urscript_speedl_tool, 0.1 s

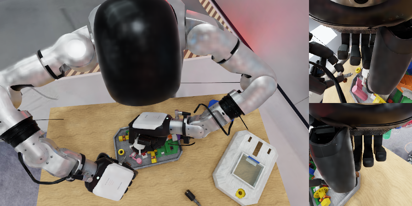R -111 640 60, -11 90 43, 87 29 -39, 11, tips 5 99 210, -9 155 198, -14 78 131, -32 80 122, -51 87 115. L -52 657 132, -14 97 -22, 84 0 -54, 42, tips -54 -83 192, -71 -178 185, -50 -79 119, -66 -79 108, -83 -84 96. Camera 895, 0 92 40, 100 0 0

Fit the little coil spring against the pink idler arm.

speedl(in_tool([-0.008, 0.017, 0.026, -0.01, 0.01, 0.09]), a=5) # right
rq_move(255) # right
set_thumb([0.000, 0.000, 0.000]) # right
set_index([0.000, 0.000, 0.000]) # right
set_middle([0.000, 0.000, 0.000]) # right
set_ring([0.000, 0.000, 0.000]) # right
set_little([0.000, 0.000, 0.000]) # right
speedl(in_tool([0.000, 0.000, 0.000, 0.00, 0.00, 0.00]), a=5) # left
rq_move(206) # left
set_thumb([0.000, 0.000, 0.000]) # left
set_index([0.000, 0.000, 0.000]) # left
set_middle([0.000, 0.000, 0.000]) # left
set_ring([0.000, 0.000, 0.000]) # left
set_little([0.000, 0.000, 0.000]) # left
